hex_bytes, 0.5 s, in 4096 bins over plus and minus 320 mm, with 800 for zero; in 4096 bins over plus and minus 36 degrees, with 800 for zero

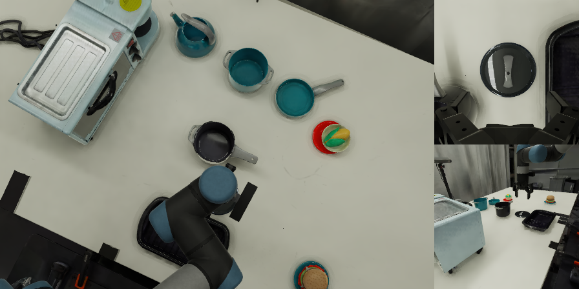R 1 1199 71, 0 100 0, -48 0 -88, 85. Camera 1332, 0 99 16, 100 0 0

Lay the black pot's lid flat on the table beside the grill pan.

done
